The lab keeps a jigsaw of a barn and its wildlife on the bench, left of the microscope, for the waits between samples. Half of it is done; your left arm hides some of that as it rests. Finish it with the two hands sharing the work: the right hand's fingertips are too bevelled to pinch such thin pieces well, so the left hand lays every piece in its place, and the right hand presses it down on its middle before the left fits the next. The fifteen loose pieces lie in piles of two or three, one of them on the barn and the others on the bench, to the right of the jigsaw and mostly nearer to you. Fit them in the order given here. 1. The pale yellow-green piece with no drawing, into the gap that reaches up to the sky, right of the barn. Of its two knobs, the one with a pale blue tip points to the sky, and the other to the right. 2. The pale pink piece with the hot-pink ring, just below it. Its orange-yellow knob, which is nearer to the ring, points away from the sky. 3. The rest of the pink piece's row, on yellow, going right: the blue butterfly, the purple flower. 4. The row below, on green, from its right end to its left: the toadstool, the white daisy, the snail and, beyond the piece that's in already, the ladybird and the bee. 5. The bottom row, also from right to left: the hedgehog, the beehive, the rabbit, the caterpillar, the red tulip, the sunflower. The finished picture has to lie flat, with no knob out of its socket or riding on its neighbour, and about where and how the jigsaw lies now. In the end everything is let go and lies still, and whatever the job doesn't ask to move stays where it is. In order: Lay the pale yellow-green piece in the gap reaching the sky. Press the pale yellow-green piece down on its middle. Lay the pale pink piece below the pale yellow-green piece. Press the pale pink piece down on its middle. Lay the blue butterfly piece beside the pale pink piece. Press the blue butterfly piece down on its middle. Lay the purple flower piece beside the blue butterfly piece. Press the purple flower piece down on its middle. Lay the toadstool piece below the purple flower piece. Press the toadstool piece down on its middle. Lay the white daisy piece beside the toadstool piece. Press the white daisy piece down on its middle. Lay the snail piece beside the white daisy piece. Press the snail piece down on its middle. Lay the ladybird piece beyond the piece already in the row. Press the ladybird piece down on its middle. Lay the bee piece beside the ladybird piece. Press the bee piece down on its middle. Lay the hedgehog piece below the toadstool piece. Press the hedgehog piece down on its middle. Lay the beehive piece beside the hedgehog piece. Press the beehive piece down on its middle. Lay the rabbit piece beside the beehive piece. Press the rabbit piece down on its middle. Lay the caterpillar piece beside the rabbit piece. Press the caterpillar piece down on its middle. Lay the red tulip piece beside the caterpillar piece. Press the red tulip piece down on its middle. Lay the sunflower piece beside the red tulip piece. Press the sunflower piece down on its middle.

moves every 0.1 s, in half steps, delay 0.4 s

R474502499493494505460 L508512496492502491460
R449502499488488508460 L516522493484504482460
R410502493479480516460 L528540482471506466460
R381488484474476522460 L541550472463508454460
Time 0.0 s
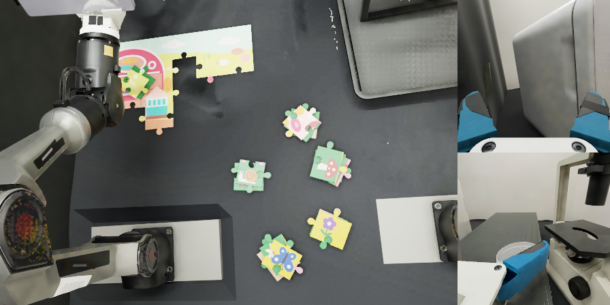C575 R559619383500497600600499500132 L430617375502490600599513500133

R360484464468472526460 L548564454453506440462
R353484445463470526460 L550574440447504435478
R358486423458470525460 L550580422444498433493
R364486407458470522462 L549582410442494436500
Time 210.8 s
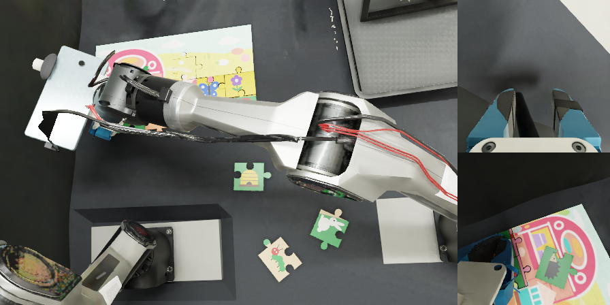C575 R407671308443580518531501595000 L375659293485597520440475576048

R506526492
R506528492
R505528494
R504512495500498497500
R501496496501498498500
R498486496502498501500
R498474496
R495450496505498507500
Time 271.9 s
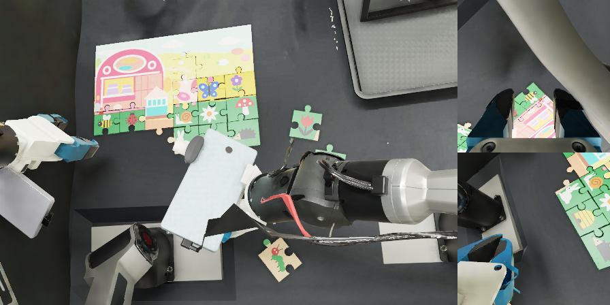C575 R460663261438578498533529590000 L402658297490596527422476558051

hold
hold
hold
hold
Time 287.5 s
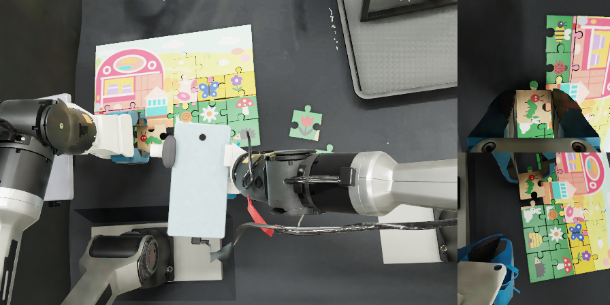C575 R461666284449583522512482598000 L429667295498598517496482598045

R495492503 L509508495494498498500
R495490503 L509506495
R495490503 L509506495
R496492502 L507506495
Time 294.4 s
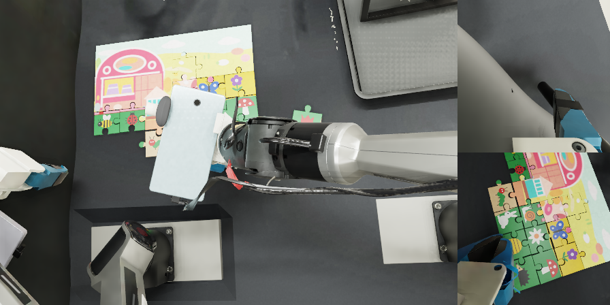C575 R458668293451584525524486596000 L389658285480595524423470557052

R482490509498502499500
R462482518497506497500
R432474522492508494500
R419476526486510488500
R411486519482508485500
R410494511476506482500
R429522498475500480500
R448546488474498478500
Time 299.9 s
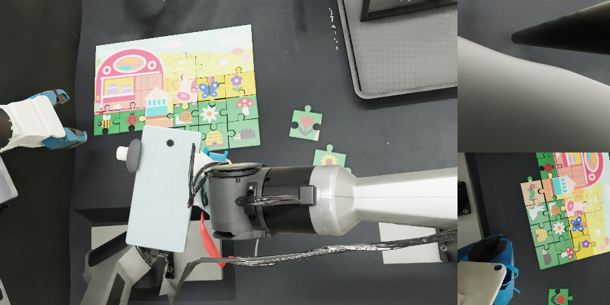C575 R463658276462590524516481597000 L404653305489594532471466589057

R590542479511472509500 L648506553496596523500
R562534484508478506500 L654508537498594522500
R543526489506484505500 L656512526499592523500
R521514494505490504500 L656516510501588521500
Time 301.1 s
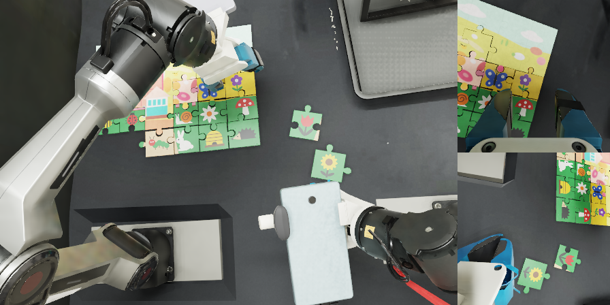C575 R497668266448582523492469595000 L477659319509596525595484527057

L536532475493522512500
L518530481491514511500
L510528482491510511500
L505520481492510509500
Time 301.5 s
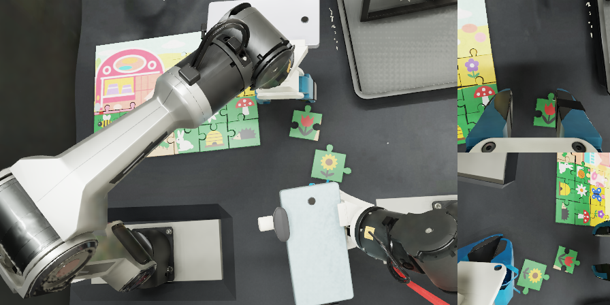C575 R496668266447582523491468594000 L496664311510597521599492492057

L504516483494508508500
L502510486495506506500
L500508487495506506500
L499506492496504505500
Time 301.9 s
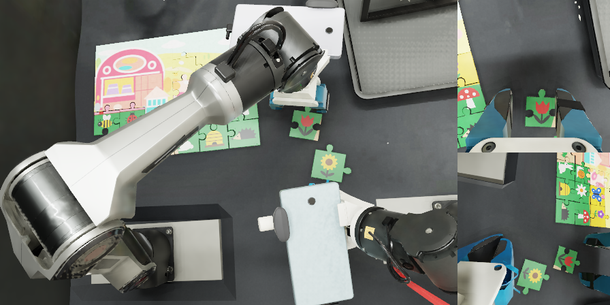C575 R496668266447582523491468594000 L500669309507598517599496485057

L498504493496504505500
L498502493497504503500
L496502492499504504500
L495502493
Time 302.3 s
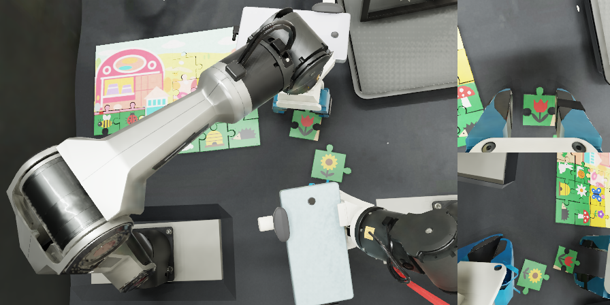C575 R496668266447582523491468594000 L500670308506599515599497484057

L497502495
hold
hold
hold
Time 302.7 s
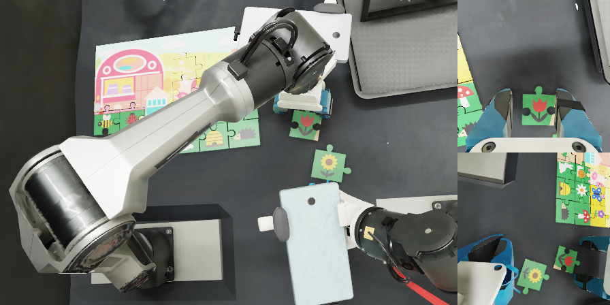C575 R496668266447582523491468594000 L501671307506599515599497483057

hold
hold
L503506497496502502500
L506512492492504504500
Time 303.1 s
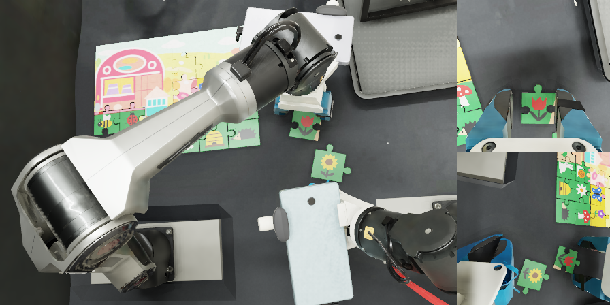C575 R496668266447582523491468594000 L501671307505599514598498482057

L506514490491504505500
L506514487492504504500
L505510488493502502500
L506508490
L505506491
L504504493
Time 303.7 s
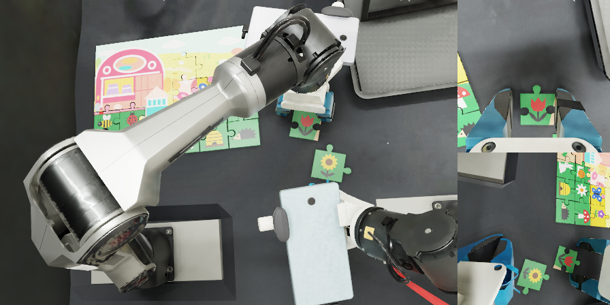C575 R496668266447582523491468594000 L501672306503599512598500480057

L504504493
L504504493497500500500
L504504493
L504504493
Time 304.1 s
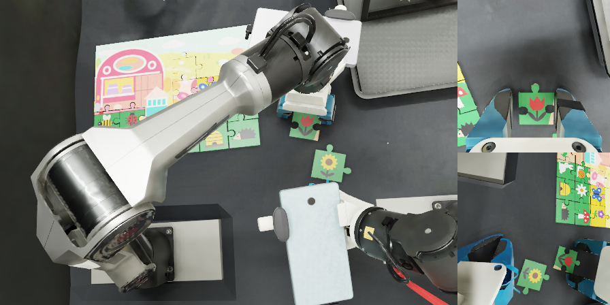C575 R496668266447582523491468594000 L502673306502599510598500479057

L501504496497500500484
L500504497497500500484
L500504497497500500491
hold
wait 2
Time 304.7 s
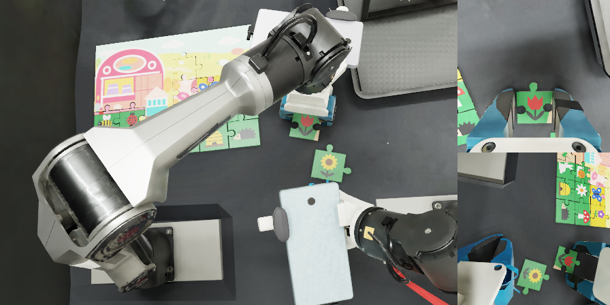C575 R496668266447582523491468594000 L502673305502600509598500479048

L500500500500500500506
L500496500
L502486501503500497500
L505474504505500494500
L497456510509496489500
L489440519512492486500
L472436531512488486500
L455444538510484488500
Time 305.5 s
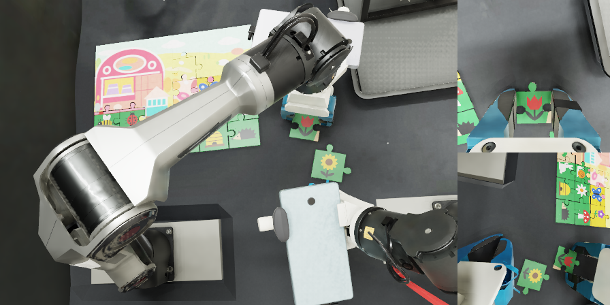C575 R496668266447582523491468594000 L503673305502600509598500478046

L449458536509484492500
L454468530508486494500
L471478520505492497500
L483482514505496497500
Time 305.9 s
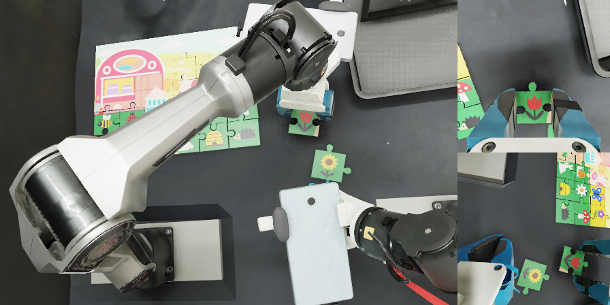C575 R496668266447582523491468594000 L501667306508599512598495482046

L492484509507498498500
L495486509507498498500
L497484510505498497500
L498484512505498497500
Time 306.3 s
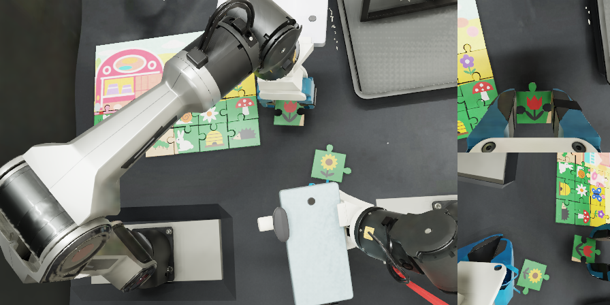C575 R496668266447582523491468594000 L495664309509599513599493488046

L499486510
L498490509
L499496507
L499498507
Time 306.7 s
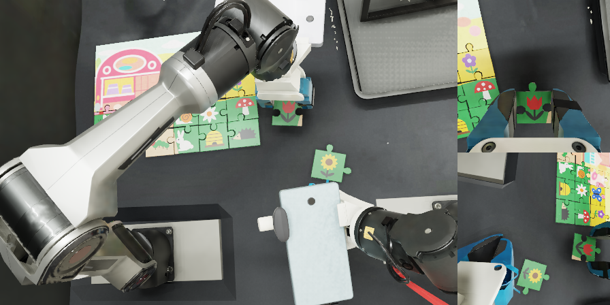C575 R496668266447582523491468594000 L494663309509599514599493489046

L499500504
hold
hold
hold
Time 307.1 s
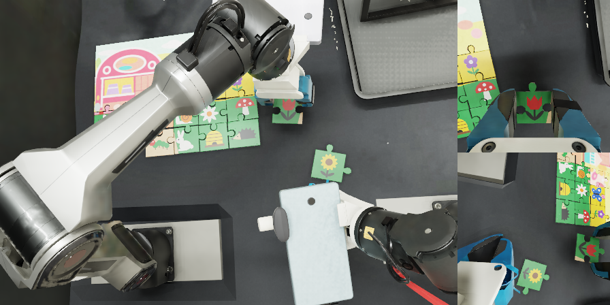C575 R496668266447582523491468594000 L495662309510598515599492489046

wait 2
R488496498498502496500 L477490509503500500500
R477492496496502492500 L455480517506498499500
R452486492493500486500 L407474527511498499500
R438484490490500481500 L372472531513498500500
R417484488484496482500 L348478527515496504500
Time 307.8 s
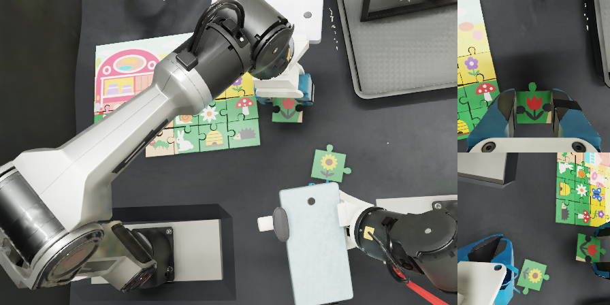C575 R496668266447582523491468594000 L494662310510598516599492489046

R402486486480494483500 L341484519513496506500
R391488487478490489500 L341494500514496509500
R386490490475488492500 L343500489512498510500
R395490498478486498500 L346510473511498512500
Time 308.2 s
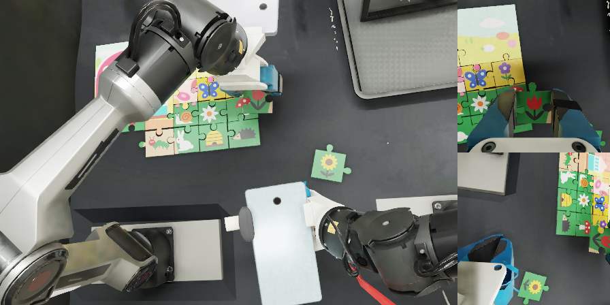C575 R487665265454586520489472595000 L479658314510597521599491493046

R405492501480488502500 L347516461510496513500
R431492502486490504500 L355526446507496516500
R451494503489494504500 L361534436504496517500
R475496502493496502500 L389538439498498514500
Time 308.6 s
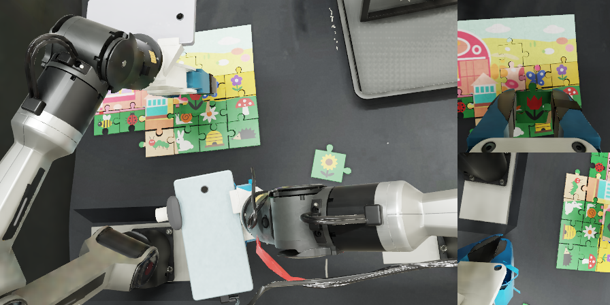C575 R468664263458591507483485597000 L452656314506596528600495498046

R489498501 L416538445493500512500
L458536470485502506500
L483534489478504498500
L498528499478502495500
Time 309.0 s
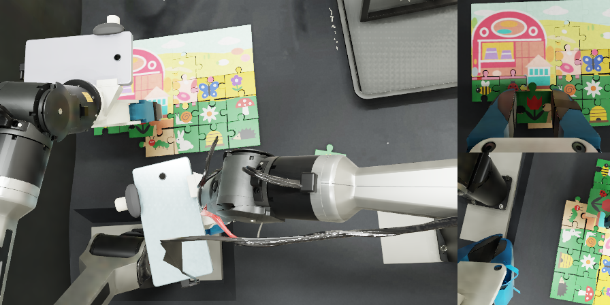C575 R457663264457590498478491597000 L427661304497595532600502503046

R500496503 L503524503480502493500
L508518499484502494500
L510514498487502494500
L509510495488502495500
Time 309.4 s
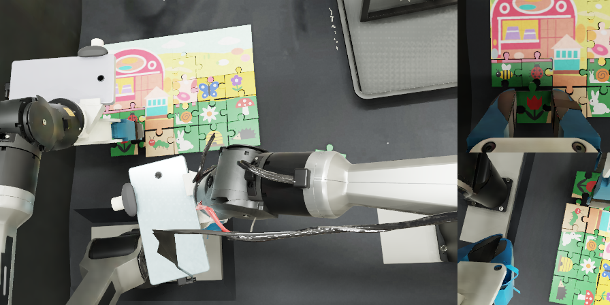C575 R456663264457590497477492597000 L419666299494597524600505504046

L509506495491502495500
L508504496493504496500
L508502496495504496500
L508502496495502496500
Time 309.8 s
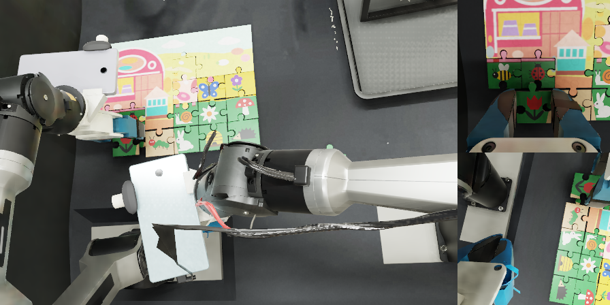C575 R456663264457590497477493597000 L419669299495598517600504504046

L508502496
L507502495
L504500498
L501500498
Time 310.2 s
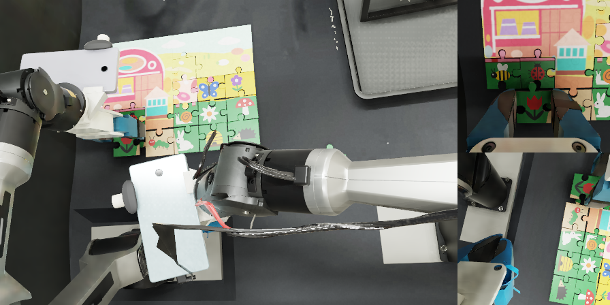C575 R456663264457590497477493597000 L419670299496599515600503503046

hold
hold
hold
L502504501497502500500
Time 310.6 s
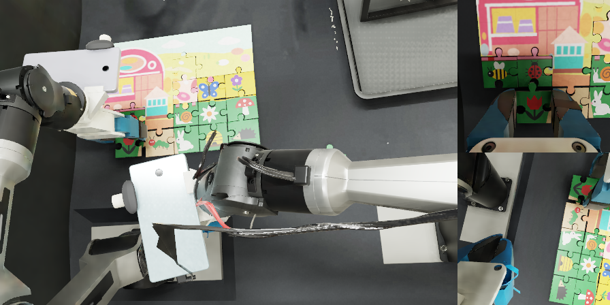C575 R456663264457590497477493597000 L420670299498599514600502503046

L503510500494502498500
L503510500493502499500
L503510500494502498500
L502506501494500498500
L502506501
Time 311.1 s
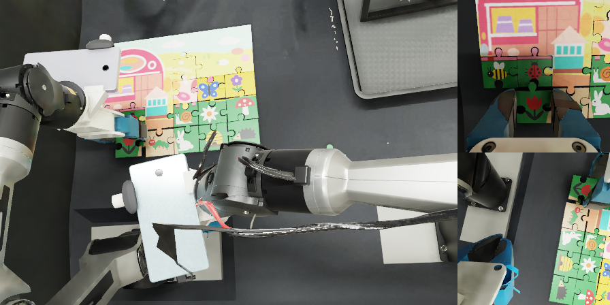C575 R456663264457590497477493597000 L420670299498599513600502503046

hold
hold
L501502498497500500500
hold
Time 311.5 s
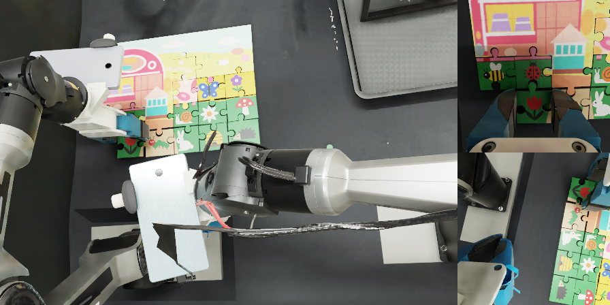C575 R456663264457590497477493597000 L420672299499600509600501502046

hold
hold
hold
hold
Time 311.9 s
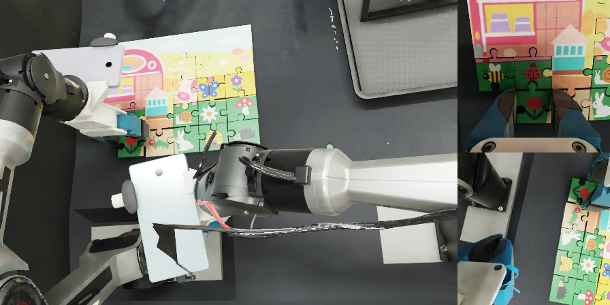C575 R456663264457590497477493597000 L420672299499600508600500502046

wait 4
L498494499507502504500
L497488497516502508500
L497490497515502507500
L498496499509502505500
L499502504502502501500
L501504506497502497500
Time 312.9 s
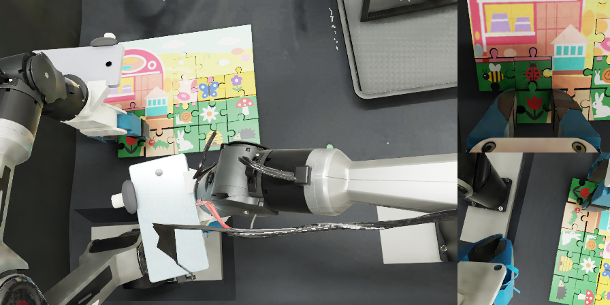C575 R456663264457590497477493597000 L420672299499600509600501502046

L501506506495500496500
L501506506495500496500
L502504501
L503504500495502496500
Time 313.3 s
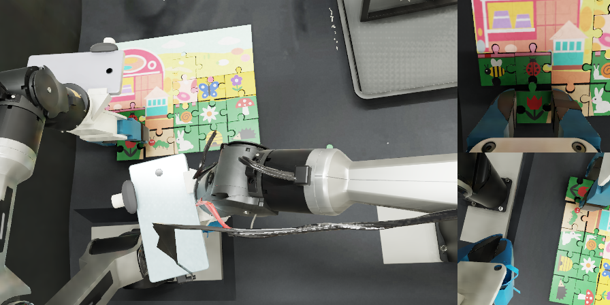C575 R456663264457590497477493597000 L420671298497599512600502502046

L503502500
L503502500
hold
hold
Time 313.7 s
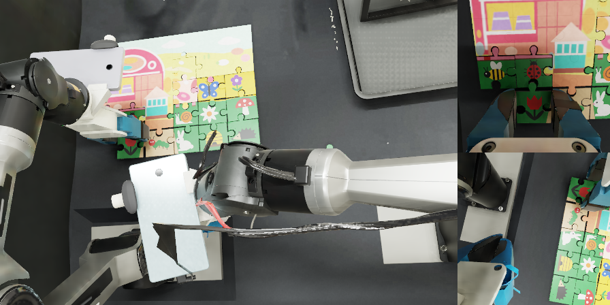C575 R456663264457590497477493597000 L420672298498600510600502502046

hold
hold
hold
hold
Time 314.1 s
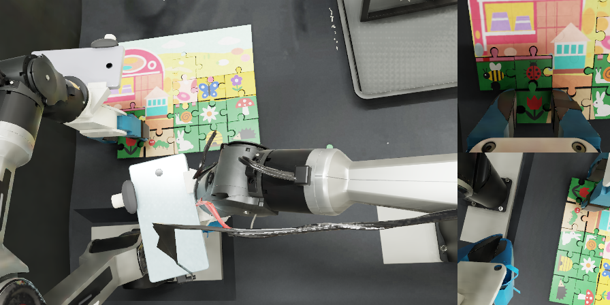C575 R456663264457590497477493597000 L420672299499600509600501502046

hold
hold
L500500500498500499514
L500502500498500499506
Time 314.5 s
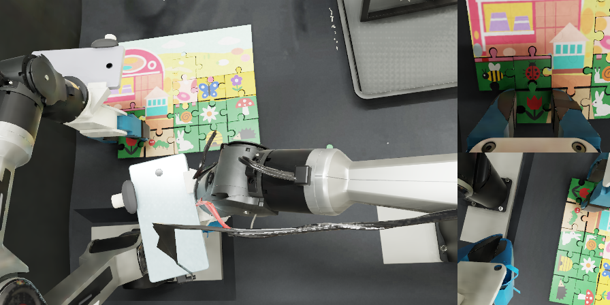C575 R456663264457590497477493597000 L420672299500600509600500501046

L500500500
hold
hold
hold
hold
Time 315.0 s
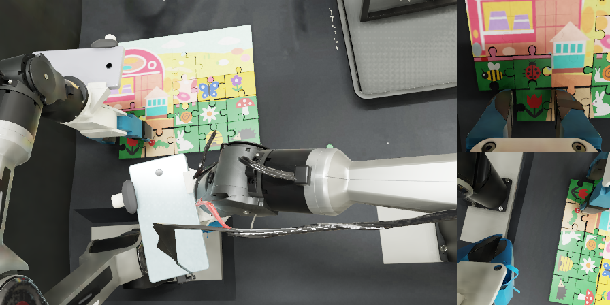C575 R456663264457590497477493597000 L420673298500600508600500501054

L500498503502500501500
L500494503504498501500
L499486507509498502500
L498478509512498502500
L497470510516498503500
L497464510517498504500
L496472507513498503500
L497486503507498501500
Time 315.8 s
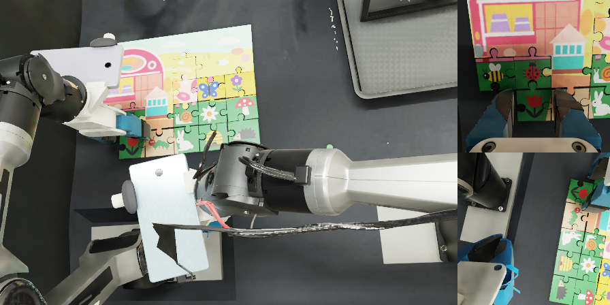C575 R456663264457590497477493597000 L420671299500600510600500501052

L499494502
L499496502
L502496501
L500496503
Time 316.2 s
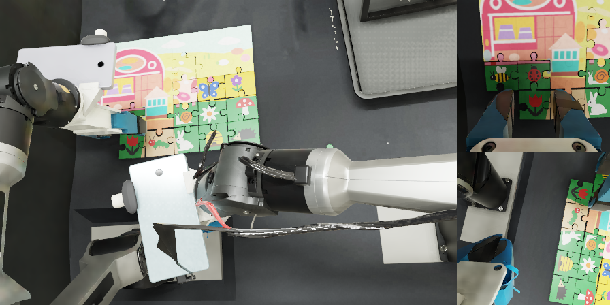C575 R456663264457590497477493597000 L420667300499599517600501502052

hold
hold
hold
hold
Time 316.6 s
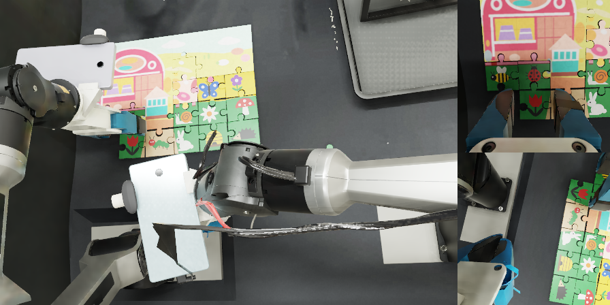C575 R456663264457590497477493597000 L420667300499598517600501502052

hold
R488484511498508506500 L479492501504490501500
R478468523497518510500 L459484499510478501500
R447466539484540516500 L424470494516462503500
R419472547475558518500 L402462489523450504500
R394490552465572520500 L384454476526442506500
R379510548456580518500 L376448467528436510500
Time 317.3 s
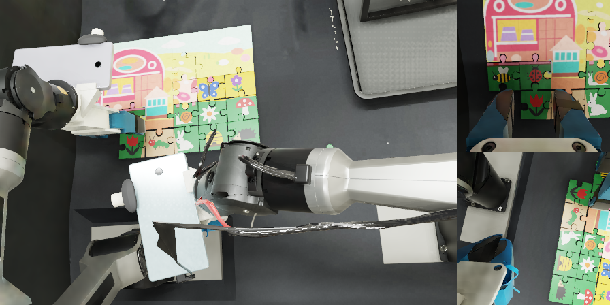C575 R455662265456590497479493597000 L418666300498598519600501505052

R375528541449582517500 L388452459524442512500
R373536537445582519500 L402458458521448512500
R386542530449574517500 L427468463515462510500
R399544525453566516500 L446476471512472507500
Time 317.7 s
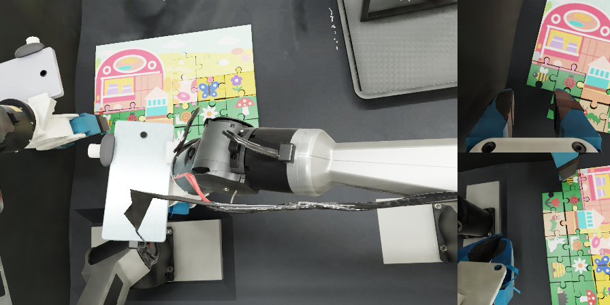C575 R443657272447585501509505599000 L403659297488595529594501533052

R426542517464550509500 L469488484506486505500
R446540512474536507500 L484494497503494503500
R468528507483522504500 L492498504
R482516506492512504500 L496498505
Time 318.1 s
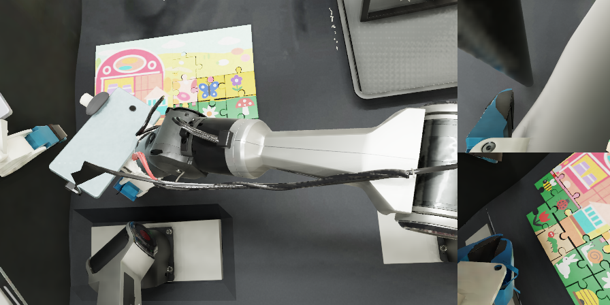C575 R424663277441580503548532581000 L388653290474591533581501559052

R489508504496506502500 L496498505
R490504502 L495498506
R493506502 L495498503
R496510502 L496498505
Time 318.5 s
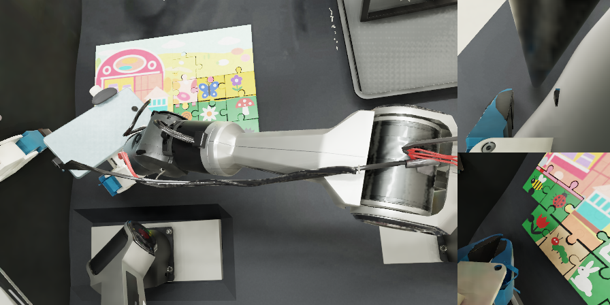C575 R417668279439579504561543566000 L386652288472590533578501563052

R496510502
R497506500
hold
hold
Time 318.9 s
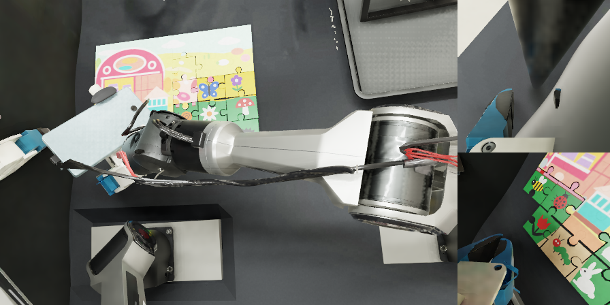C575 R416668279439579504561544565000 L386652289471590534578501563052

hold
hold
hold
hold
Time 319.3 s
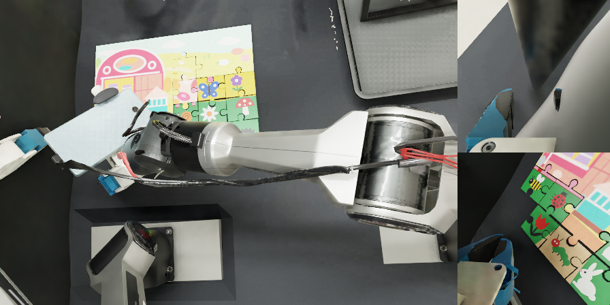C575 R416669279439579504562545564000 L386652289471590534578501563052

L491482492505496507500
L482464487511492512500
L463442469519480521500
L446428452522470526500
L444430443521466528500
L446438440516466524500
L461452450513472519500
L474466460510478513500
